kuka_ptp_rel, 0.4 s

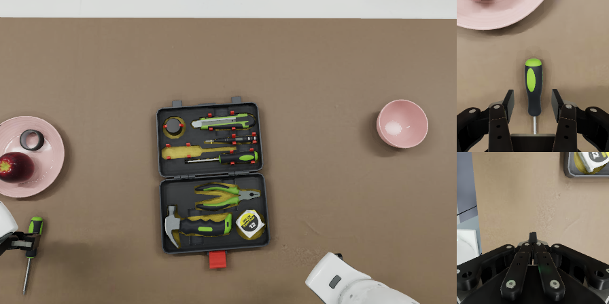R joints 5 -37 27 -154 18 119 -74, 293 -209 129, 0 0 -100, 100 6 0, 0. L joints 5 -22 -3 -155 -2 134 15, 383 447 61, 0 0 -100, -15 -99 0, 50. Camera 439 7 869, 16 -2 -99, -1 -100 2

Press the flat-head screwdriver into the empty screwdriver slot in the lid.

R: GRIP(0.0)
L: PTP_REL {A1 0.01, A2 1.18, A3 0.02, A4 -0.43, A5 0.03, A6 1.55, A7 0.17}
L: GRIP(49.8)
